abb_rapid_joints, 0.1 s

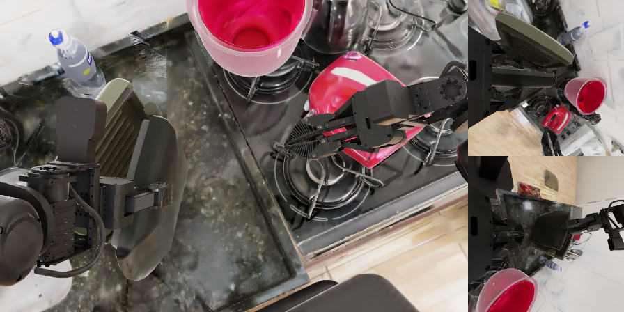R joints 4 -44 -10 -147 -13 51 69, 352 -136 242, 26 76 -60, 97 -22 14, 0. L joints 24 145 26 -127 149 26 9, 382 94 246, 22 -37 -90, -54 -82 21, 53. Camera 153 51 1039, 26 -12 -96, -41 -91 0
T_ROB_R: MoveAbsJ [4.3,-44.1,-10.2,-146.7,-12.7,51.4,68.8], vmax, fine, tool0;
T_ROB_R: g_MoveTo 0.0;
T_ROB_L: MoveAbsJ [24.3,145.5,25.7,-126.9,148.8,26.2,8.7], vmax, fine, tool0;
T_ROB_L: g_MoveTo 53.1;

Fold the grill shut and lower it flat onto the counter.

T_ROB_L: MoveAbsJ [23.5,145.6,25.9,-128.9,154.2,22.7,13.0], vmax, fine, tool0;
T_ROB_L: g_MoveTo 10.8;
